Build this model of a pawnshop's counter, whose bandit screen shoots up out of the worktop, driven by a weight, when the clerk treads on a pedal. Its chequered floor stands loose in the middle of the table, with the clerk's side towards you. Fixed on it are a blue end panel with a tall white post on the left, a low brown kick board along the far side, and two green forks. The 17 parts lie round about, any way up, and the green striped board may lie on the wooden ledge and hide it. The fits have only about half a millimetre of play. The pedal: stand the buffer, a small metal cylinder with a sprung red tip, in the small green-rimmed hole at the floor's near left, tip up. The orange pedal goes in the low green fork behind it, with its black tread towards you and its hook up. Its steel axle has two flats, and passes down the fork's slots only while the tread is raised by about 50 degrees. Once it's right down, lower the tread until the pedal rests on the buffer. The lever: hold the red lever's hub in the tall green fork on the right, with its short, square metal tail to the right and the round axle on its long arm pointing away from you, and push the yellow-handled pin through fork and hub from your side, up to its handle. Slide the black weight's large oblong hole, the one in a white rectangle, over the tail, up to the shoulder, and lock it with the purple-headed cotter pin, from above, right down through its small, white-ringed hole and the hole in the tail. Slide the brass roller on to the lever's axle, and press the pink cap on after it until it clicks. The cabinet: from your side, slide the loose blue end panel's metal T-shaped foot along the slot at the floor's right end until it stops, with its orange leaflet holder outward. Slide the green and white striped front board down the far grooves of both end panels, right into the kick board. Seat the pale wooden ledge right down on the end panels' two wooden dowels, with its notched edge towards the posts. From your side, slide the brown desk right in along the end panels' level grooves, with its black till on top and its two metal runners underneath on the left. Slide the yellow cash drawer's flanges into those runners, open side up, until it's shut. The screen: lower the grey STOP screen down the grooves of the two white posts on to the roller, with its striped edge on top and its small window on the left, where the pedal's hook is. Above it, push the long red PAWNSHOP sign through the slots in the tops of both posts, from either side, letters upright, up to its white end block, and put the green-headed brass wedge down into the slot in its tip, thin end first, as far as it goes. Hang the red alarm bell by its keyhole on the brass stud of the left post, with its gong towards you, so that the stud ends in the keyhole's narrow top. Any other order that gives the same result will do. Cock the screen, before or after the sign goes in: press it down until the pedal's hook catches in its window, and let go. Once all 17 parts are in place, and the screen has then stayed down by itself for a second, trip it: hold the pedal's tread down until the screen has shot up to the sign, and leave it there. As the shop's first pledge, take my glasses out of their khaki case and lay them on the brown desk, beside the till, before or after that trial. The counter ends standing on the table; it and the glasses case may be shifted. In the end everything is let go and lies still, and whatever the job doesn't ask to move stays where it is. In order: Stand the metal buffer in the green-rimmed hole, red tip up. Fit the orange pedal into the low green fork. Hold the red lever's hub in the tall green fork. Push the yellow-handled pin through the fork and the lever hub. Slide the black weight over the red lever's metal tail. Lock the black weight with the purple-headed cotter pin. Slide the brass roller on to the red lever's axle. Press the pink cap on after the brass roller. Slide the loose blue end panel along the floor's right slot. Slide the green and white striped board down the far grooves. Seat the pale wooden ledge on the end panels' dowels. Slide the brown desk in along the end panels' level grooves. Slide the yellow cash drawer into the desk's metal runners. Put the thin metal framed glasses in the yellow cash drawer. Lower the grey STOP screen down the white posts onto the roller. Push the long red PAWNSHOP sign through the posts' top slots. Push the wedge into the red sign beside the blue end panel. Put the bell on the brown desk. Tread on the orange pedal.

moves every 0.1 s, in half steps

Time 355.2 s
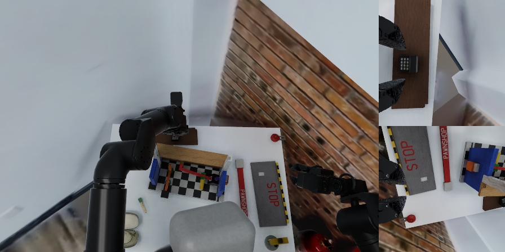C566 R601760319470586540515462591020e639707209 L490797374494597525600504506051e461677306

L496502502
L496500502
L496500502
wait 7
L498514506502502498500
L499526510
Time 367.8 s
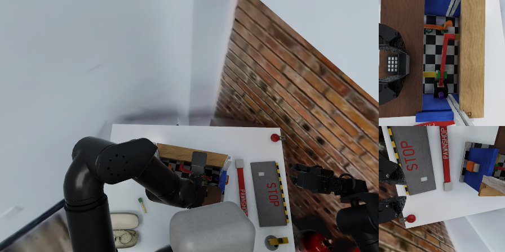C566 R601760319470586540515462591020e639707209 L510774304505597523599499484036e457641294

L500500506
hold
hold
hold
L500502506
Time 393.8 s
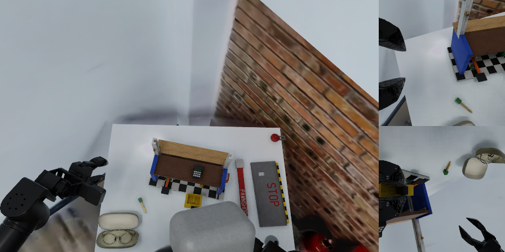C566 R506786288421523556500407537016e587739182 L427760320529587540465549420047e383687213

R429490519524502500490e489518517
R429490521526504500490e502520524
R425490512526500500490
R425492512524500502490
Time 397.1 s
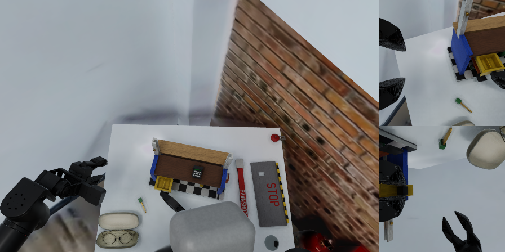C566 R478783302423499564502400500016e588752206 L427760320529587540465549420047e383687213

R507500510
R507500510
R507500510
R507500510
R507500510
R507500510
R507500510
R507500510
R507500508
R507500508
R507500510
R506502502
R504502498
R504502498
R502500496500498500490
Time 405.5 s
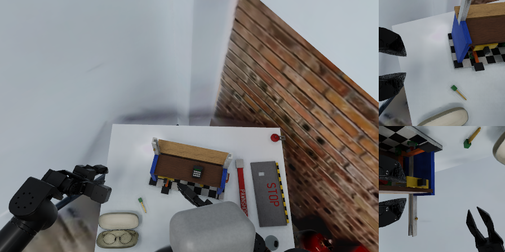C566 R495777310425508566496400507028e605747210 L427764314523593528469535412028e382686216

R554460500487504493500 L510516469480492507500
R556454504487504491500 L511518465478492508500
R559448508487506491500 L513520463478494506500
R536466503494504494500 L508514475486496503500
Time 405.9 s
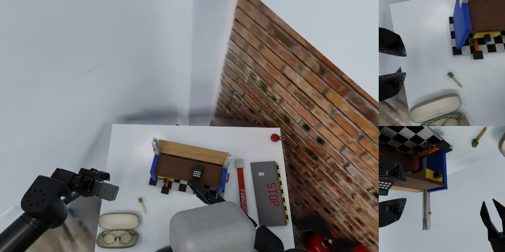C566 R505770310428518567491402517028e613741207 L429767308517597517472521406027e381686220

R538468503494504494500 L506514475486496505500
R552468504487504491500 L508518467480492505500
R561452508487504489500 L511520463478492506500
R538468503491504493500 L508514475486496503500
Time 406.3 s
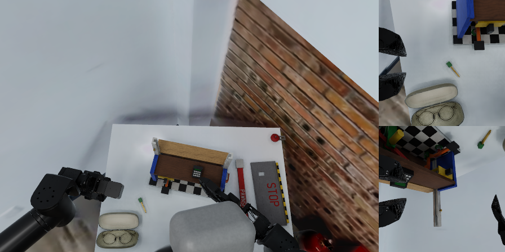C566 R516763312431528567486404525028e622733207 L429770302513599505477508403027e381686225

R540472503492504495500 L510514475484496503500
R554474502487504493500 L508518467480492505500
R567464509487504489500 L511522463478494508500
R542476505491504493500 L508514473484496505500
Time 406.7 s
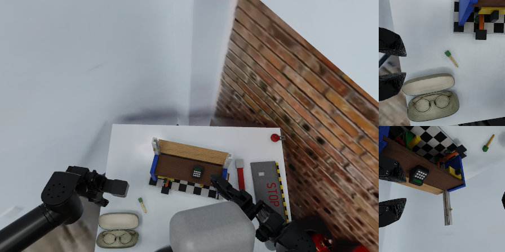C566 R526757312435537566482408534028e630724208 L431773296509599493482495402027e380687232

R544476505493504492500 L508514475484496503500
R558478502487504491500 L506518469480492505500
R569472507487504489500 L507522463478492508500
R547482507491504493500 L506514475486496505500
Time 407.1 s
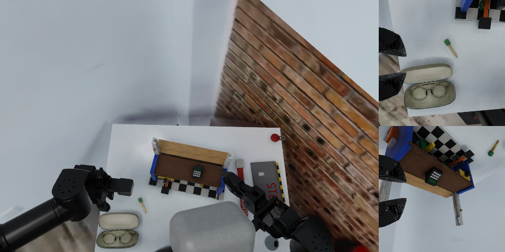C566 R537753313439546565478412542028e635714208 L432776291506598482487483402027e381688239

R549486506491504491500 L506514473484496503500
R563486505487504491500 L506518467480492505500
R575480511487506489500e489492465 L507522463478490508500
R553488510493506492500e488504475 L506514475484494505500
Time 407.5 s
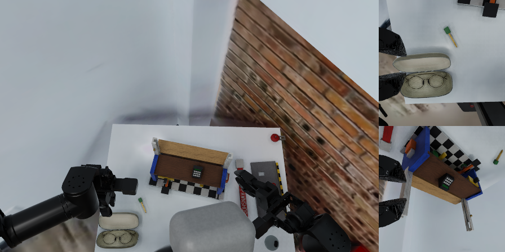C566 R548750314444555561474417550028e635711203 L433779285503595470493471405027e382689246

R553490512493506492500 L504514476484496503500
R565498505487506491500 L504518470482492505500
R581494512487508489500 L505522464478492508500
R555496510491506493500 L504514476484496505500
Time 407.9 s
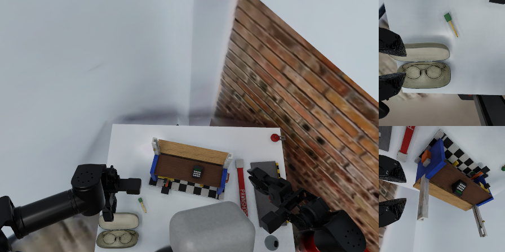C566 R560750315449563558471423557028e635711201 L434783280501591459499459409027e384691252

R555498512491506493500 L503516482488496503500
R563506507487504491500e498504502 L503522480488494503500
R579504512487506489500e500504504 L504526476486494505500
R553500510494506494500 L503518484490496505500
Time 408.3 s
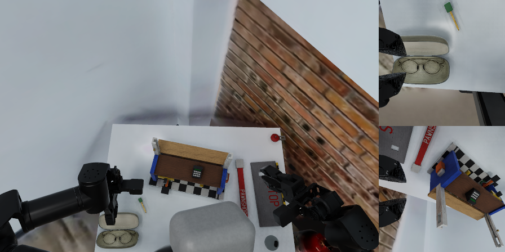C566 R570751316454570554468430564028e635711202 L435786276501588453503453412027e385692256

R551506510494506494500 L501516490494498502500
R561516506487506491500 L500518494e504516504
R575520509485506489500 L499522492494498500500
R547510507491504493500 L502514494
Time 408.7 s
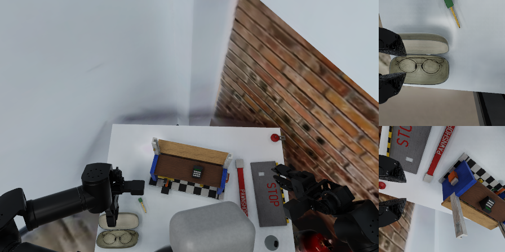C566 R583754317461577550467438571028e636709204 L435790275501586449504449414027e386695258

R547514509491504493500 L500506498
R550518504489504493500
R555518506489504493500
R540514505492504495500
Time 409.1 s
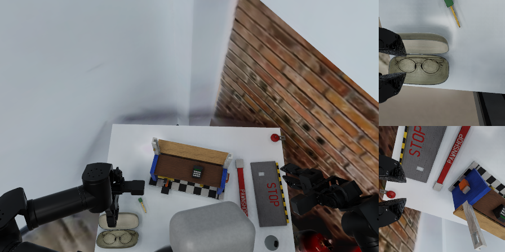C566 R592757318465582545466444576028e638707206 L435790274501586449504449414027e386695258

R526508504494502496500
R522508502496502496500
R522508502496502496500
R520508503
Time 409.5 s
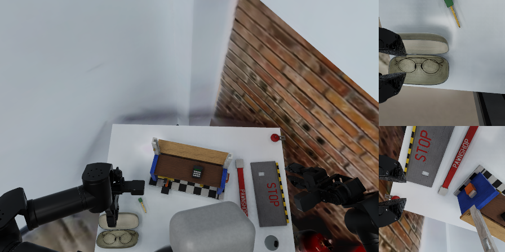C566 R596758318468584543466447578028e639706208 L435790275501586449504449414027e386695258

R516506503496502498500
R514504501
R514504501498500498500
R514504501498500498500
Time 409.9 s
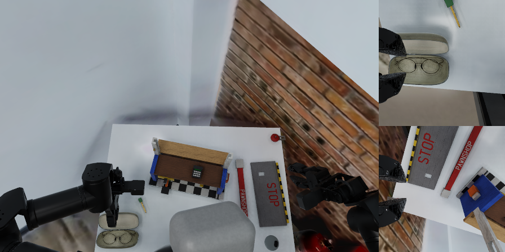C566 R599759319469586542466449579028e639705208 L435790275501586449504449414027e386695258

R514506501496502498500
R508504501
R504502502
Re496508498
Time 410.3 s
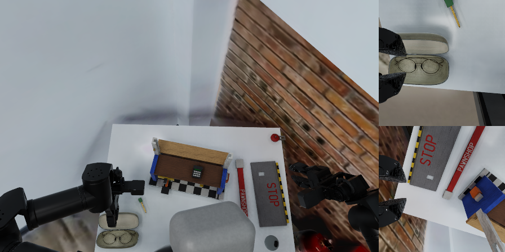C566 R600760319470586540466451580028e640705209 L435790274501586449504449414027e386695258

Re496510498
hold
hold
hold
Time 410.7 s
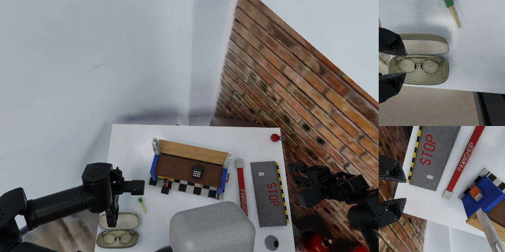C566 R600760319470586541466451580028e639706209 L435790274501586449504449414027e386695258

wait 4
L501514492
L503528484502502500500
L502536476
L504538472
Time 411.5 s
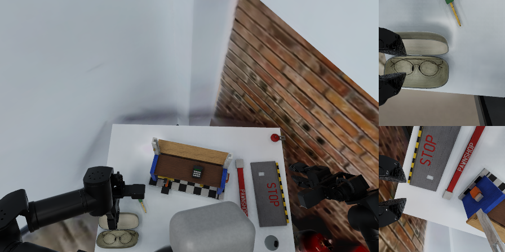C566 R601760319470586540466451580028e639706209 L435796272501587451504451413027e386696257

L504538472
L502538474
L501534482
L501528488
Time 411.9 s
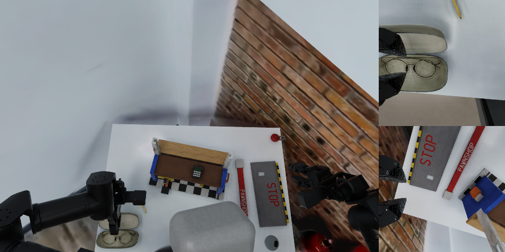C566 R601760319470586540466451580028e639706209 L435803269501587450504450413027e387699258

L501526490
L501524488
L501520486
L501516488
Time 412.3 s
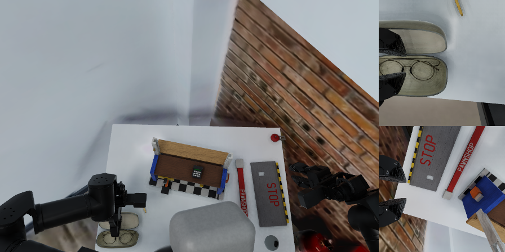C566 R601760319470586540466451580028e639706209 L435807267501587450504450413027e387700258

L503504490
L502494494
L502490496500500498495
L500490496500500500495
